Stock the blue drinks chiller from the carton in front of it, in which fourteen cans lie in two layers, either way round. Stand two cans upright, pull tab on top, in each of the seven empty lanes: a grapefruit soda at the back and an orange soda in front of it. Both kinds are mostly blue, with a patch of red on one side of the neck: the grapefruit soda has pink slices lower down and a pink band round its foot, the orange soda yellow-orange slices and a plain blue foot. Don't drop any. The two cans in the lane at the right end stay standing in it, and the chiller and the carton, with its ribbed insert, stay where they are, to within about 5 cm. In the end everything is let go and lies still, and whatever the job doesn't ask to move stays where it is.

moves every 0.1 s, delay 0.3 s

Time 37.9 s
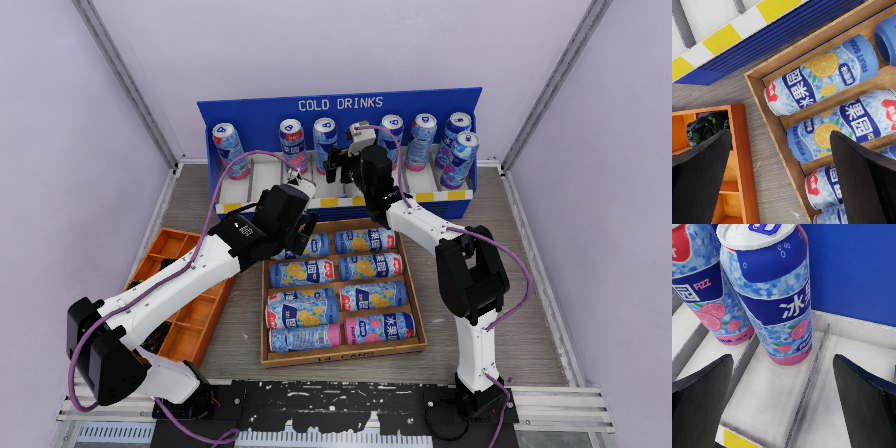C556 R500666418457515589590519540079 L471674363508570571586531459079

R558518428444523513500 L560532436469536511500
R559519423442523513500 L559531435470536511500
R559517422445523513500 L556532433471536511500
R558513424448523513500 L555532433472536510500
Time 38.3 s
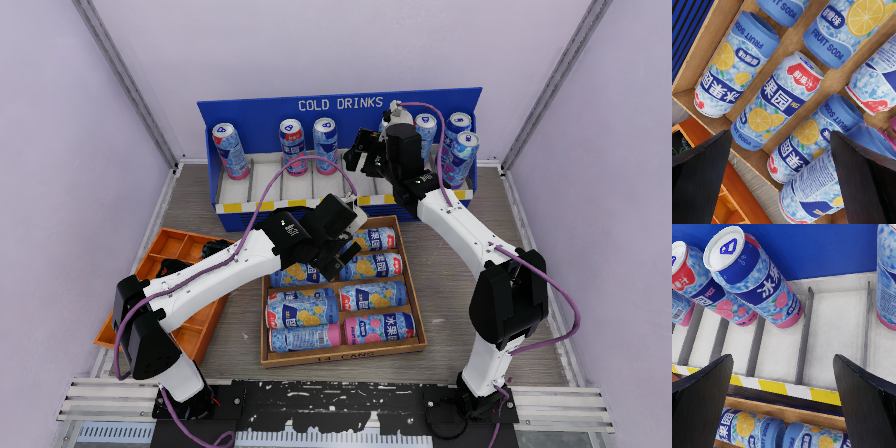C556 R515654406466536587588545515079 L494681350522586547563524426079

R549512434457519511500 L552533435474534509500
R541512444464516509500 L548532439477531508500
R526522454471510505500 L537527450481524506500
R513531460474505502500 L528522458485519505500
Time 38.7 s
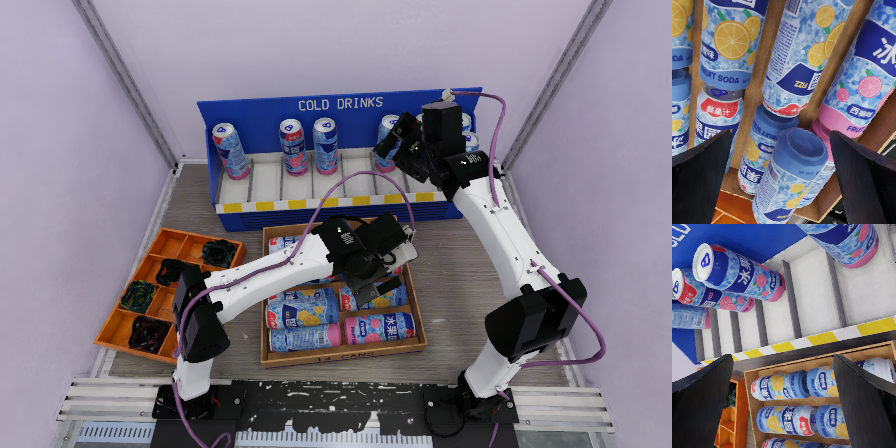C556 R532643395476554581578561483079 L516689335527594520533511406079

R506538465476502500500 L510514469488512505500
R504537468478501499500 L499507478491507504500
R504535470479501498500 L491504482492504505500
R503534471480501498500 L490504484493503505500
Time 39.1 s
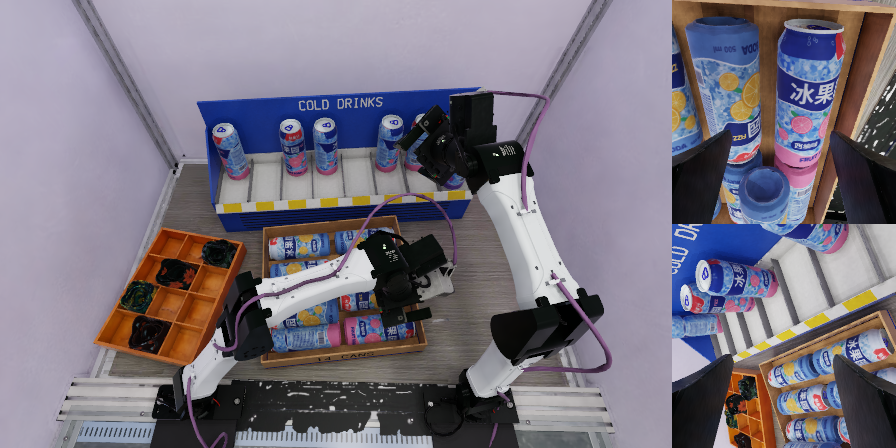C556 R537639391478558579572564473079 L529696325528596506515502401079

R504532473481501497500 L490503485494503504500
R504529476484501497500 L491503485494503504500
R504525480486500497500 L492503487495502504500
R504521483488500497500 L493503489496502503500
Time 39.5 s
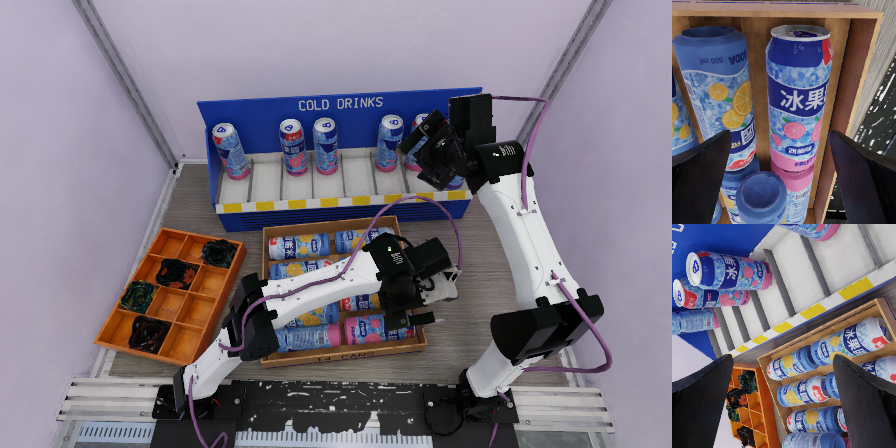C556 R537641389478561576571563469079 L529697324528596503512500401079

R503519486490500497500 L495502493497501502500
R503515489493500498500 L497502497
R501511493495500499500 L498502499
R501507496 L498502501
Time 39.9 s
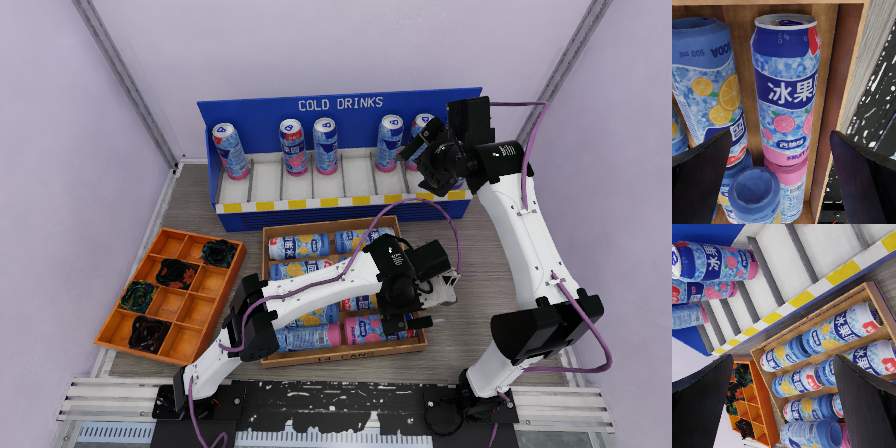C556 R538645385479568570571560463079 L528697321525597498510496401079

hold
R500497501
R500497502 L501498502
R500497502 L502497502
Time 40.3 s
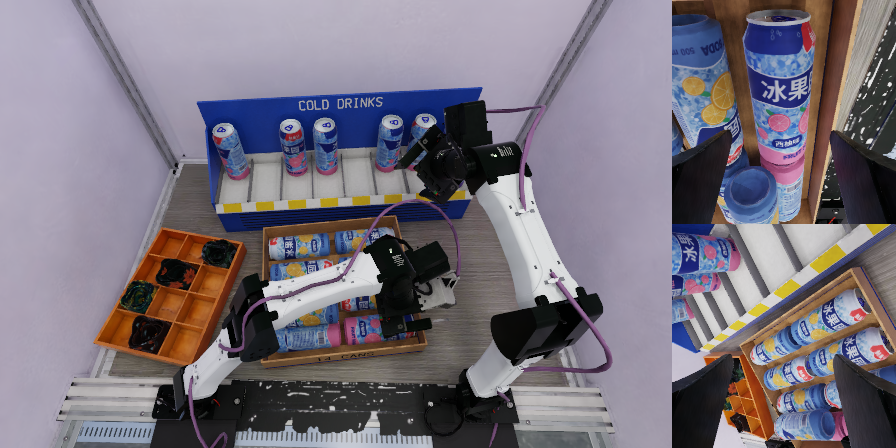C556 R538649383480572566572557460079 L527698320524597497510495401079

R500497502 L502497502
R500497502 L502498502
R500497502 L501498502
R500497502 L501498502
R499497501 L501498502
R499497501 L501498502
R499497501 L501505502500500501500
R500497502 L502513503500500503500
R500497502 L502524502499500505500
R500497501 L502534502498500507500
R500497501 L500543501497500509500
R500497501 L499545501496500510500
R500497501 L498542500497500510491
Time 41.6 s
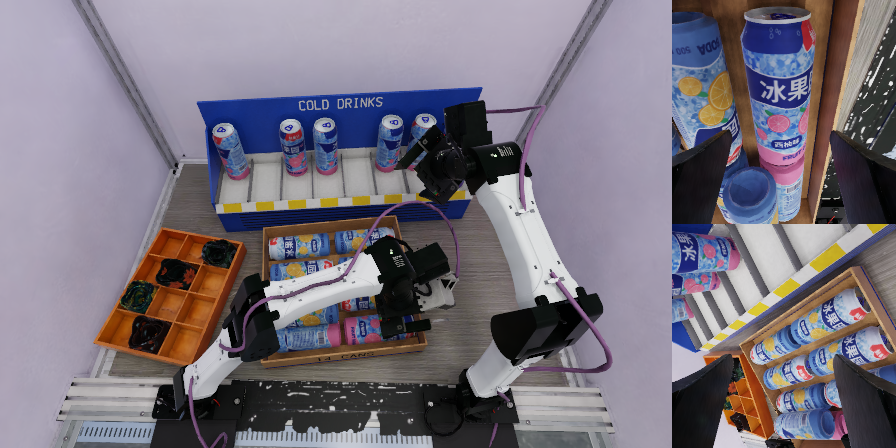C556 R538649383480572566572557460079 L527700320522598496510494401079

R500497501 L497539500497500509491
R500498501 L497535499497500508493
R500498501 L496532498497500508500
L497525499497500506500
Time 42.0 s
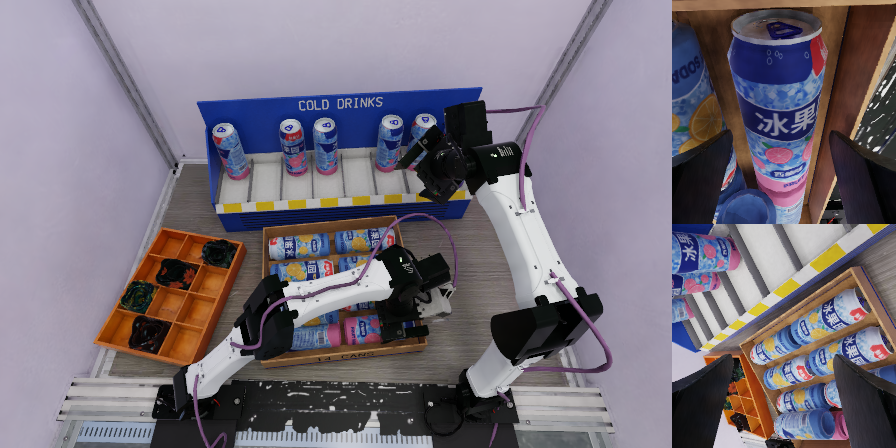C556 R538649383480572566572557460079 L526710319514599493510492401075

L497520499498500505500
L499514500499500503460
L499510500499500502460
L499510501499500502460
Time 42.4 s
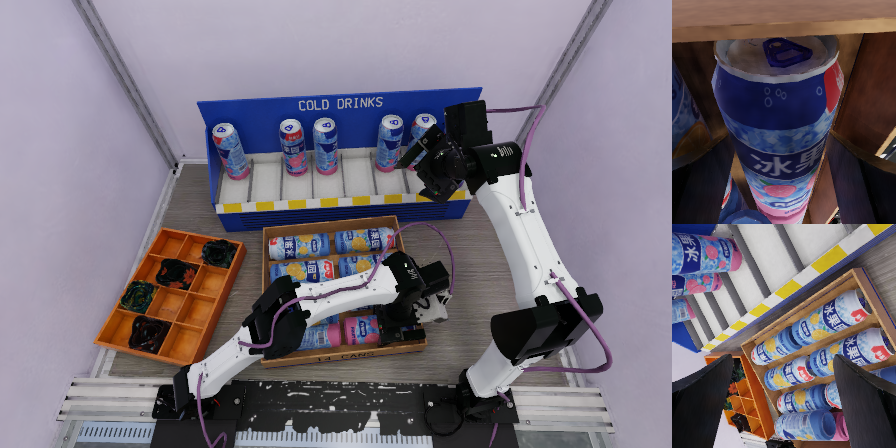C556 R538648384480572567572557460079 L525717319508599491511490401071

L499510501500500503460
L503483504503499497460
L507456507506499491490
L510437520512496485490
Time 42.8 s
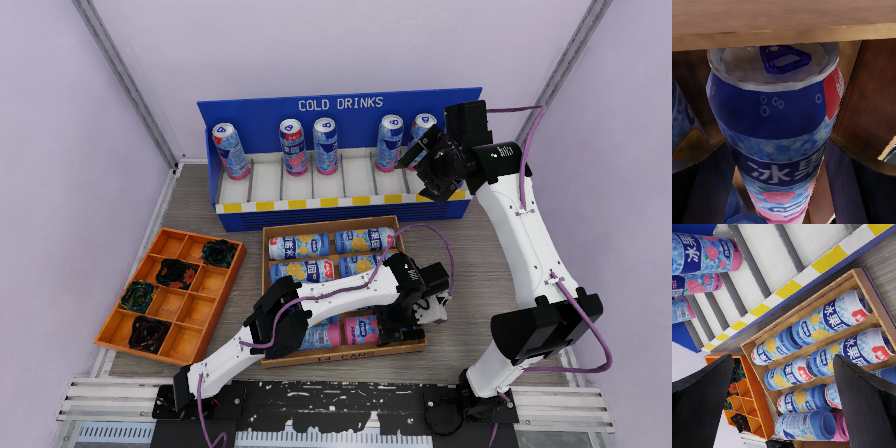C556 R538648384480572567572557460079 L525718318508599490511489401065

L512419533518494480490
L519395552526488470490
L524379565531483462490
R501504505498502502500 L513382578532477460490
R502509511496504505500 L501393584531473461490
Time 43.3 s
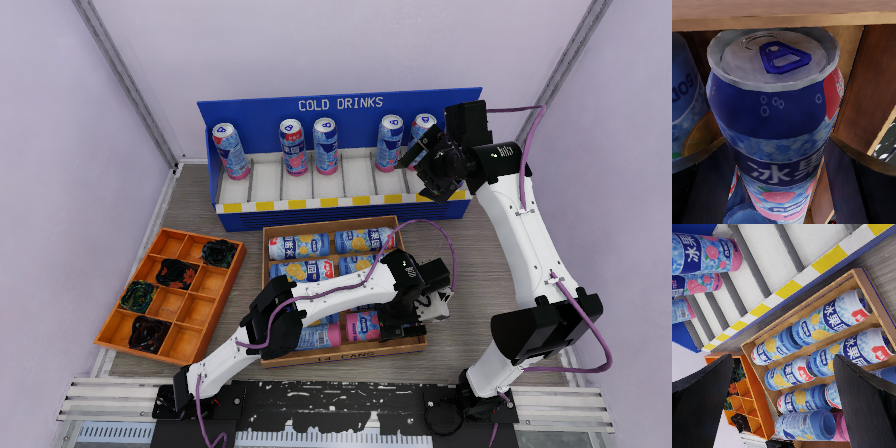C556 R538648384480572567572557460079 L526712321513599496511494401065

R504522516492510507500 L476415582527470467490
R506538521486515509500 L460431579524469471490
R500558512478521510500 L445440573523468473490
R492572500472525511500 L437437570524467472490
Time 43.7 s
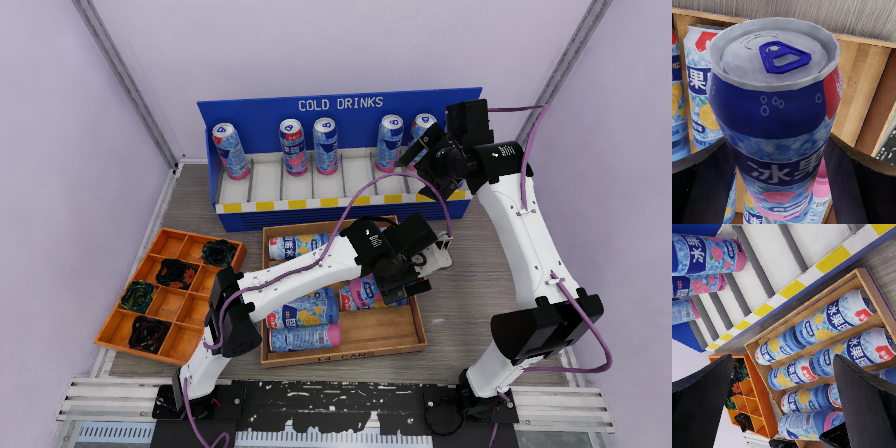C556 R538647384479570568569560459079 L527683342543586527532513406065

R482576479468528511500 L433429568528467469490
R475577464466530510500 L431422568532466467490
R469582456465531508500 L429419567537466466490
R469585452464532506500 L428420567540466466490
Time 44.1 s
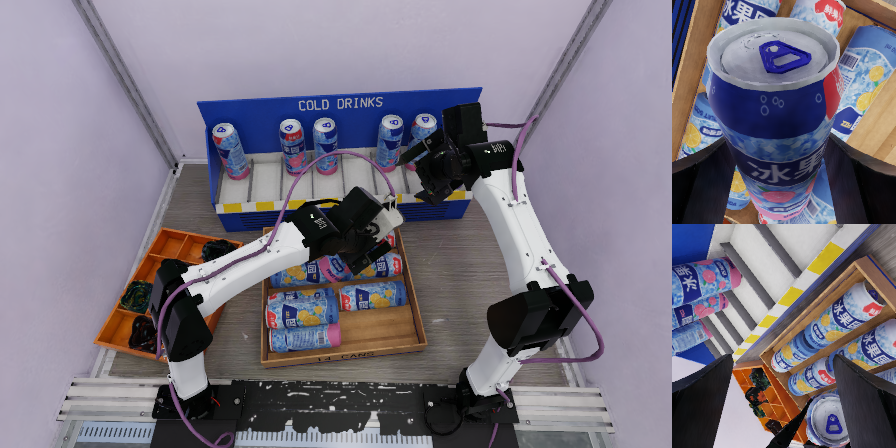C556 R538656387481577561554560441079 L507680357541579545555517419065

R474584450466530503500 L425423564541466468490
R478581450468527500500 L423424561542467469490
R485571456473520497500 L418428554542467471490
R491560463478515495500 L414430547541468473490
